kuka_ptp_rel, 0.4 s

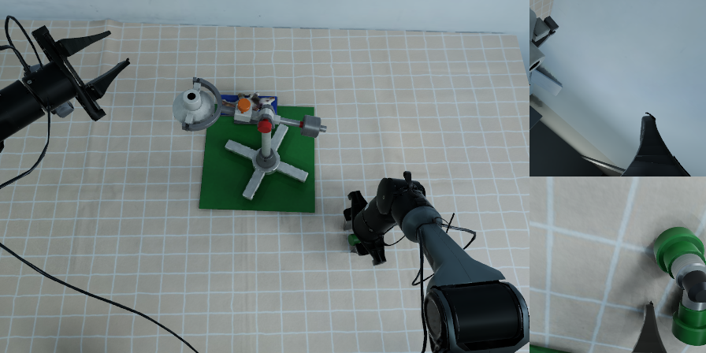R joints 9 103 -57 13 49 73, 293 -225 16, -5 17 -98, -96 -29 -1, 44. L joints 9 95 -84 -90 55 -40, 472 195 365, 70 -71 -8, 54 45 70, 42. Camera 32 -47 927, 40 1 -92, 3 -100 0

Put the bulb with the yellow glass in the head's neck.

R: PTP_REL {A1 0.16, A2 -0.28, A3 -0.15, A4 -0.58, A5 0.38, A6 0.68}
R: GRIP(0.0)
L: GRIP(42.4)
